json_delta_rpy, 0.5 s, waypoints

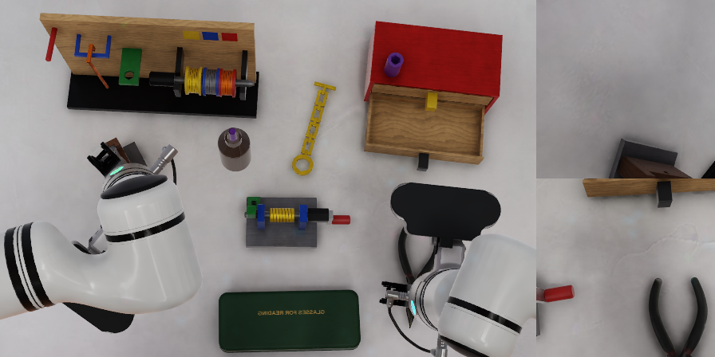R 272 -136 13, 14 -1 -99, -8 -100 0, 14. L 377 198 93, 37 24 -90, 54 73 42, 15. Camera 157 26 916, 26 2 -96, 7 -100 0

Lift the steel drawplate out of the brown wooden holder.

{"right": {"position": {"x": -0.1, "y": -0.1, "z": 0.0}, "grip": 0.00}, "left": {"position": {"x": -2.6, "y": 0.2, "z": -2.4}, "rotation": {"roll": -25.3, "pitch": -1.8, "yaw": 56.0}, "grip": 0.22}}
